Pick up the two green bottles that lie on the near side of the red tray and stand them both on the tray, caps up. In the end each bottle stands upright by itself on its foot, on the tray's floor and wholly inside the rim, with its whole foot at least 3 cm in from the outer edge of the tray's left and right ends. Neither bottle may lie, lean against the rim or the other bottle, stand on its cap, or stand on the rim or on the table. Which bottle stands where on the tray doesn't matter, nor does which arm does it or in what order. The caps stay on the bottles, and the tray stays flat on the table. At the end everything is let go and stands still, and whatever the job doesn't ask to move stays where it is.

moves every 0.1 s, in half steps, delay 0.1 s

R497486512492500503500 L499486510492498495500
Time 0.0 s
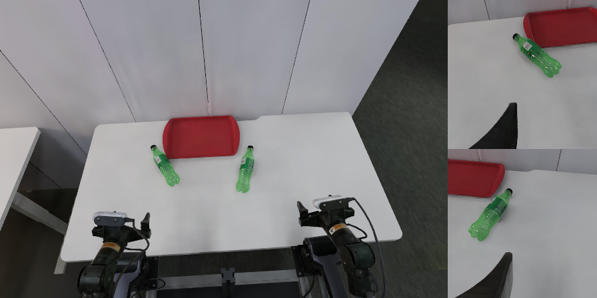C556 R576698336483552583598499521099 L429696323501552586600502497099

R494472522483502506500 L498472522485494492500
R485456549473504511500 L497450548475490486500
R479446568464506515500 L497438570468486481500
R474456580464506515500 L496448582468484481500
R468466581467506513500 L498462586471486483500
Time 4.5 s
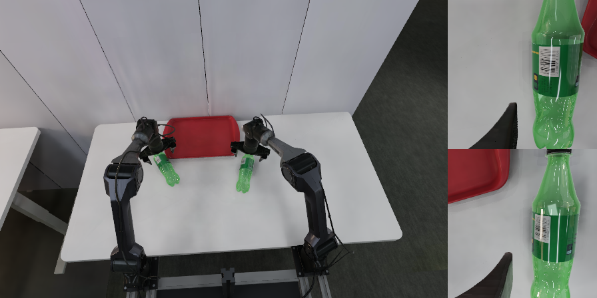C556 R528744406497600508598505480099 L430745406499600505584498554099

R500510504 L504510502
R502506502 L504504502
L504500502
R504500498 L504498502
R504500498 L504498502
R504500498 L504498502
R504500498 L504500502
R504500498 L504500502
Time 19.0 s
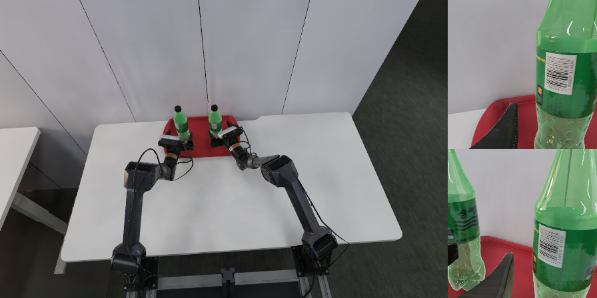C556 R495738444446506584584500554098 L448741438514507599599501486099

R529440455490500495500 L491438451490500501500
R533426447485500490500 L489428447484500500500
R526426456485500490500 L492430459484500500500
R515438473489500493500 L494440475488500501500
R503466486492500495500 L495464487494500499500
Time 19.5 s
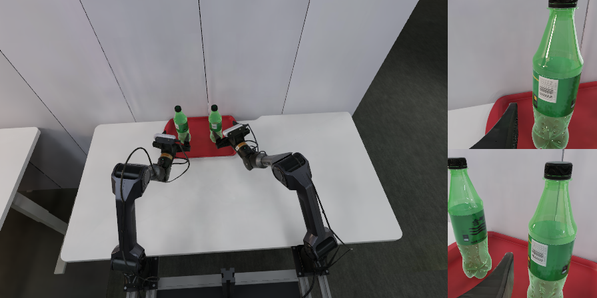C556 R500725436447515584585500553098 L447729430513516598599501486099

R501488490494498495500 L497482492
R501496492 L497490494
R501496494 L498490496
R500492496 L498488496
R500490496 L498488496
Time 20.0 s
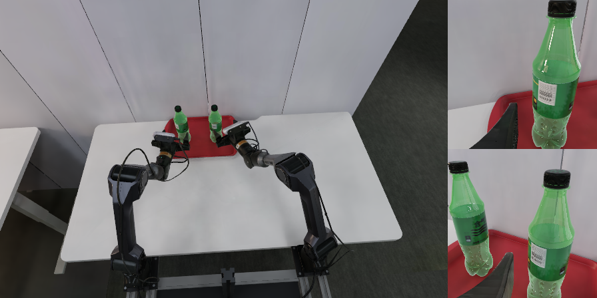C556 R501725435447518583585500553098 L446728429513518598599501486099

R500490496 L498488496
R500490496 L498488496
R500490496 L498486498
R500492496 L498488498
R500496496 L498492500
L498494500
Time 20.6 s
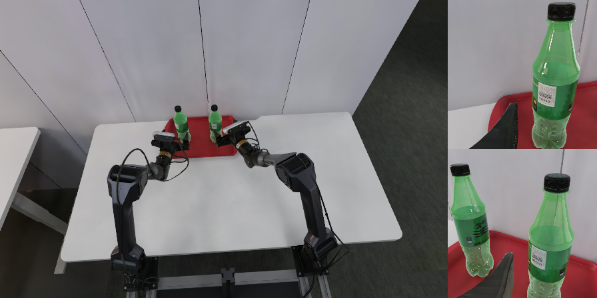C556 R501724435447518583584500554098 L446728429513517598599501486099

L498494498
L498494498
L498494500
L498494500
L498494500
L498494500
L498494500
L498494500
L498496500
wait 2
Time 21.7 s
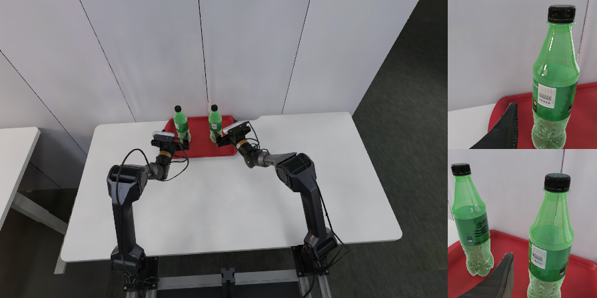C556 R501724435447518583584500554098 L446727429513517598599500486099

hold
hold
hold
hold
hold
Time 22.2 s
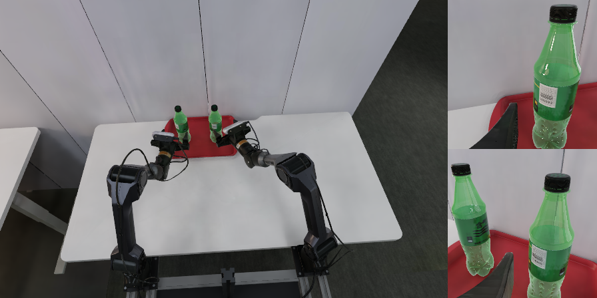C556 R501724435447518583584500554098 L446727429513517598599500487099

hold
hold
hold
hold
hold
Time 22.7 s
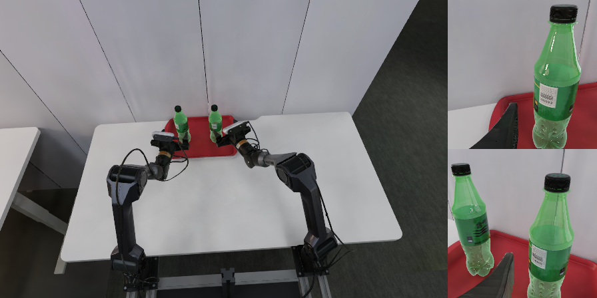C556 R501724435447518583584500554098 L446727429513517598599500487099

hold
hold
hold
hold
hold
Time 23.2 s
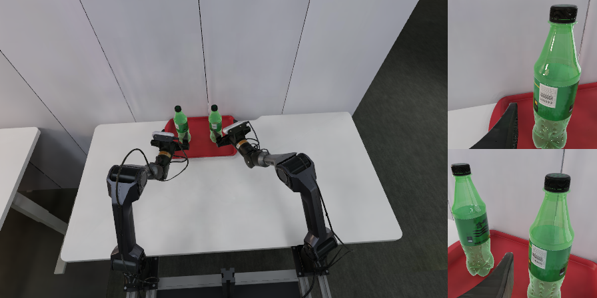C556 R501724435447518583584500554098 L446727429513517598599500487099

done
